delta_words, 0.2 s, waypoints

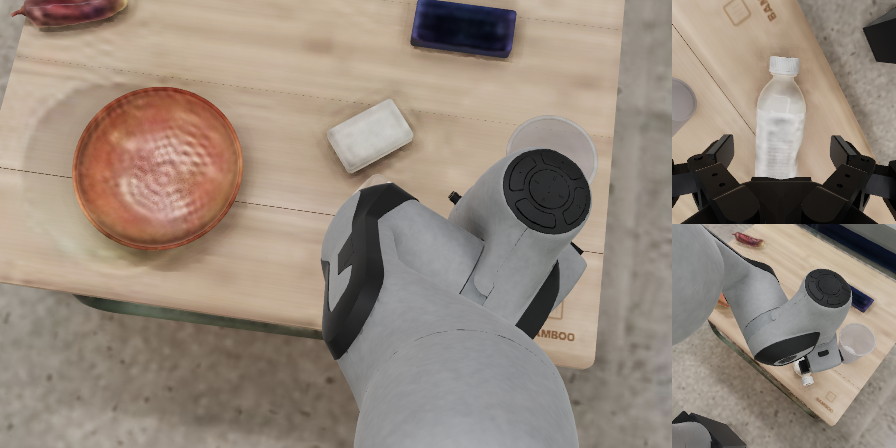R 137 936 220, -7 100 7, -65 1 -76, 85. Camera 1047, 0 96 27, 100 0 0

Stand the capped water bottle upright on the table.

R right 2 down 17 away 4 cw 3 tipleft 1
